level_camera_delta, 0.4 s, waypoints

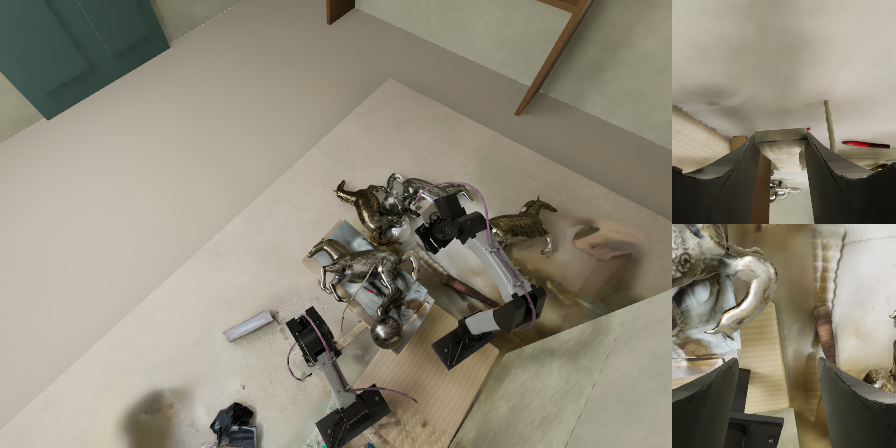R 325 1050 521, -25 90 36, 72 -7 69, 60. L 2 1438 247, 24 96 17, -61 1 79, 33. Camera 1257, 0 87 49, 100 0 0

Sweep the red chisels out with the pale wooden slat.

R500500500500500500501 L502492503502500499467
